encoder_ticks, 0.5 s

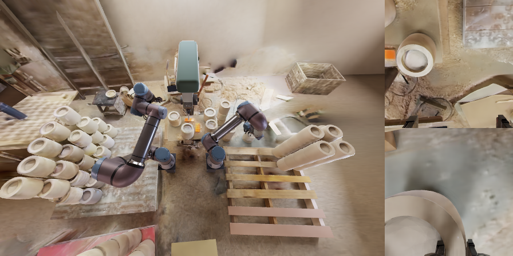R joints 28 -39 101 -152 -90 -47, 402 -709 146, 0 0 -100, 26 97 0, 28. L joints 73 -125 111 -103 -80 -14, 382 298 750, 48 2 -88, -1 100 2, 88. Camera -340 -8 1534, 51 -1 -86, -1 -100 0
2364,1609,3200,316,1022,1517,28,2877,622,3313,877,1133,1884,88

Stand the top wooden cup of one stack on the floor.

2362,1618,3198,311,1022,1515,0,2877,622,3313,877,1133,1884,88
